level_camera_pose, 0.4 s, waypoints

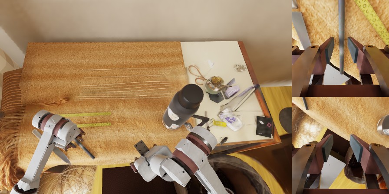R 43 614 60, -10 98 17, 79 -2 61, 35. L -217 760 127, 1 100 0, 66 0 75, 29. Camera 779, 8 91 41, 100 -9 0
R511654265490598517579498561035 L446690282501600500566500575029

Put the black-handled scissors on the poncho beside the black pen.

R511654265490598517579498561036 L440667258501600500566499575030
